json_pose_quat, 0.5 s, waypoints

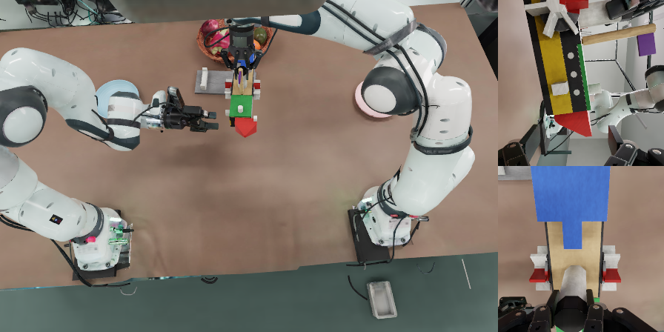R 422 -36 295, -38 4 -93, -12 -99 1, 31. L 287 63 238, -15 -99 -1, -1 -1 100, 74. Camera -203 -15 1121, 34 -2 -94, -8 -100 -1
{"right": {"position": [0.422, -0.036, 0.295], "rotation": [0.009, -0.980, 0.059, 0.192], "gripper": 0.031}, "left": {"position": [0.287, 0.063, 0.238], "rotation": [0.700, 0.710, -0.058, -0.052], "gripper": 0.074}}

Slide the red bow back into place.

{"right": {"gripper": 0.000}, "left": {"position": [0.273, 0.059, 0.227], "rotation": [0.705, 0.704, -0.003, -0.088]}}
